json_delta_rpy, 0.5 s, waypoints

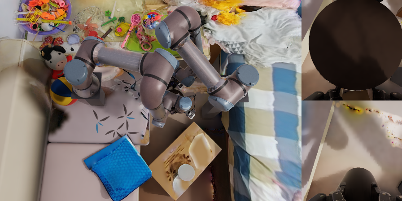R 87 -81 349, -24 0 -97, 35 -93 -9, 48. L -63 -142 356, 8 2 -100, 40 -92 1, 48. Camera -435 43 2004, 26 1 -97, 2 -100 0

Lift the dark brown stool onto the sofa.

{"right": {"position": {"x": -10.6, "y": 43.4, "z": 121.9}, "rotation": {"roll": -0.1, "pitch": 0.9, "yaw": 3.6}}, "left": {"position": {"x": 1.0, "y": 40.1, "z": 120.8}, "rotation": {"roll": 0.3, "pitch": -0.1, "yaw": 3.6}}}
